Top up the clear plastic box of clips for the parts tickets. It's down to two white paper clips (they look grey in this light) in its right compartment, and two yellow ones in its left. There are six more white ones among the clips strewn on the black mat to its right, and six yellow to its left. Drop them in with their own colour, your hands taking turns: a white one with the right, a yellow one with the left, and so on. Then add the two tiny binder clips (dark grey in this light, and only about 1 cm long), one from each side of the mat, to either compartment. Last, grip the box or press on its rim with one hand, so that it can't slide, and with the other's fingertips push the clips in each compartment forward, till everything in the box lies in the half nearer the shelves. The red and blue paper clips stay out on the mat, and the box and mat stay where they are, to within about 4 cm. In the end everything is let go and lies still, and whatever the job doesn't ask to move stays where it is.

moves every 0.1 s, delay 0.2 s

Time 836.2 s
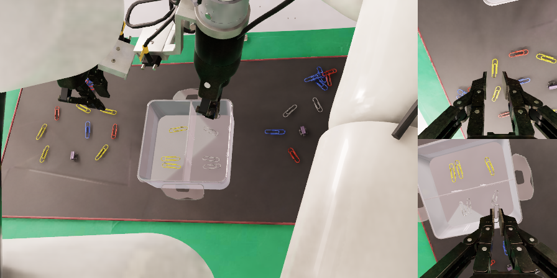C563 R465700355479598503528503596007e526587320 L418705371504600499474500404020e387588328

R493505501500498502494 L498505500
R493506500 L497505501500502501500
R496503500 L498503501
R498500500
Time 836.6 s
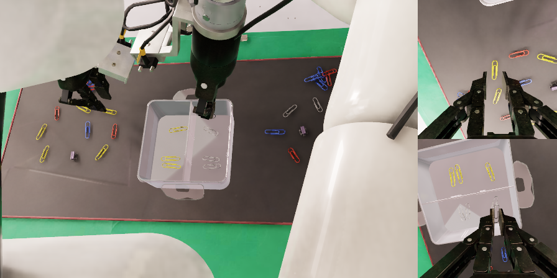C563 R463702356478597503525503597007e525588320 L418706371503600499470500404020e387588328

hold
R498500500
R498500500
R498499499
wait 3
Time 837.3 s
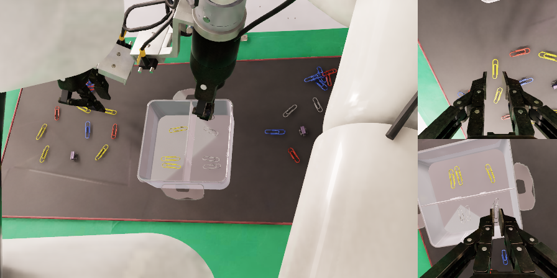C563 R463703356477597503525503597007e525589320 L418707371503600499470500405020e388589328

hold
R500504500 L500504499
R500509500 L500507499
R500516500 L500510499
R501519500 L500512499
R501516499 L500510500
